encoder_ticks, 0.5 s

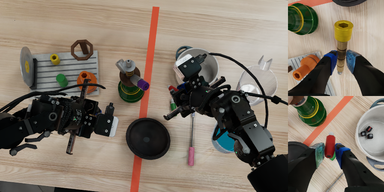R joints 28 36 -47 82 49 13 -41, 336 -74 109, 39 50 -77, 68 -72 -13, 14. L joints -35 -51 71 99 -12 -35 32, 252 104 86, 23 -34 -91, -95 12 -28, 13. Camera 58 -32 897, 31 4 -95, 12 -99 0
2361,2461,1510,2978,2607,2198,1581,14,1651,1465,2856,3176,1912,1649,2409,13

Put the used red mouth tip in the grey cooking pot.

2436,2399,1515,2814,2553,2158,1595,0,1654,1468,2856,3184,1904,1654,2429,0
